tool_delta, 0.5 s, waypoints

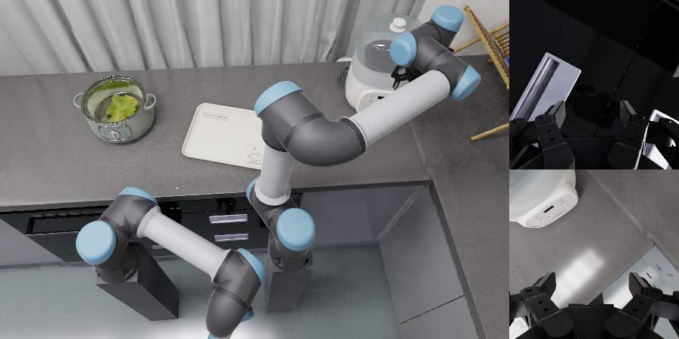R 495 905 817, 1 100 0, 76 0 -66, 85. L -138 1650 532, -34 5 94, -45 -88 -11, 64. Camera 1917, 0 86 51, 100 0 0

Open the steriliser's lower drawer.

R500500500500500500500 L495428529465460547520
